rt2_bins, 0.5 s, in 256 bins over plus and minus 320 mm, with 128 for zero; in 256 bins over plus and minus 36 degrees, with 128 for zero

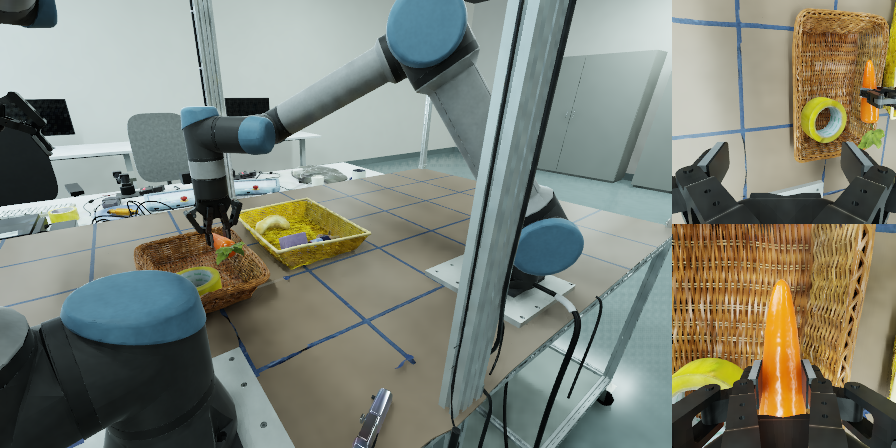R 413 196 110, 0 -1 -100, 8 -100 1, 29. L 406 501 327, 0 -36 -93, 1 -93 36, 85. Camera -343 355 440, 77 -52 -38, -56 -83 0

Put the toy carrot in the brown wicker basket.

0 128 128 117 128 128 128 255 128 128 128 128 128 128 0
